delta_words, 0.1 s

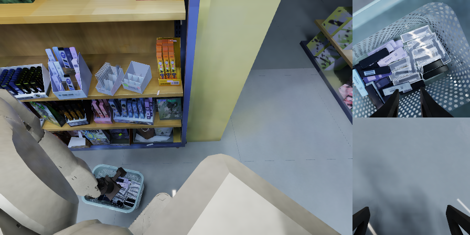R 553 1104 11, 55 63 55, 78 -13 -62, 89. L -311 967 180, 17 97 19, 77 -1 -64, 24. Base. Head 40 58. Camera 1156, 0 84 54, 100 0 0

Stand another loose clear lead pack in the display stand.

R right 0 close 1 L right 4 down 21 near 18 ccw 3 tipright 1 close 1 B500500500
